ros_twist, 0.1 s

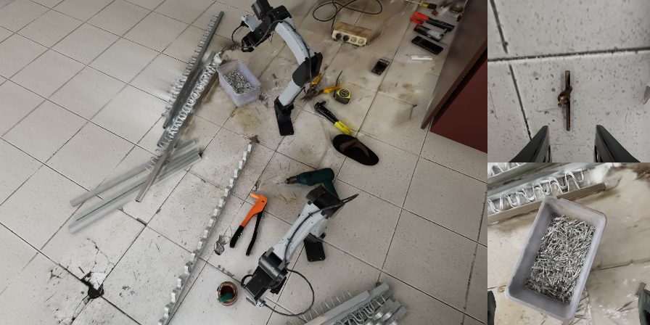R 152 -515 318, 40 -40 -82, -71 -71 -1, 97. L 211 483 79, -1 -1 -100, 77 -64 0, 31. Camera 325 724 1282, -6 -53 -85, -99 11 0

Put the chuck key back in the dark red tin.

right_twist: {linear: {x: 0.000, y: 0.000, z: 0.000}, angular: {x: 0.00, y: 0.00, z: 0.00}}
right_gripper: {position: 0.098}
left_twist: {linear: {x: -0.006, y: 0.012, z: -0.067}, angular: {x: -0.01, y: 0.01, z: 0.07}}
left_gripper: {position: 0.030}
